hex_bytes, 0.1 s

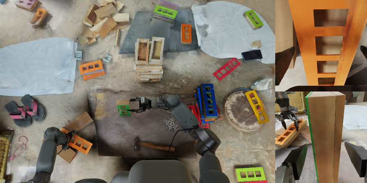R -75 1334 431, -97 24 1, 1 0 100, 61. L -455 1500 230, 11 99 6, 46 -10 88, 100. Camera 1513, -1 93 37, 100 1 0

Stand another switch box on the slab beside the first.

80A7FE73780080080061880F7F680180D8068090A7
